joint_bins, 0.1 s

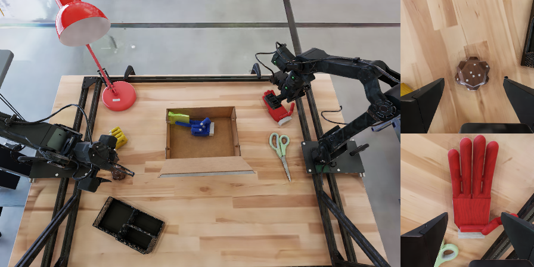R joints -59 89 53 -55 -1 4, 209 -333 61, -2 -1 -100, 45 -89 -1, 67. L joints -16 44 23 -49 -1 -1, -42 302 57, -8 -33 -94, -97 25 0, 73. Camera -253 8 834, 40 -2 -92, -2 -100 1

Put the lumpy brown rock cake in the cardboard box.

128 128 128 128 128 128 216 128 132 125 135 128 128 236
